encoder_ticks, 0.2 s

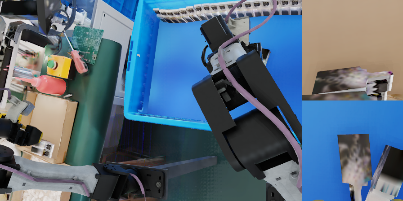R joints 28 124 63 -13 9 25, 370 -59 104, 32 0 -95, 4 -100 2, 43. L joints 69 115 94 -71 -6 81, 115 587 267, -12 0 -99, -21 -98 2, 80. Camera 147 -192 882, 11 48 -87, 6 -88 -47
2372,3461,2770,1904,2149,2328,43,2836,3359,3121,1237,1975,2971,80

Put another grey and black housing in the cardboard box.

2358,3544,2828,1935,2145,2319,43,2862,3356,3049,1336,2044,2997,66
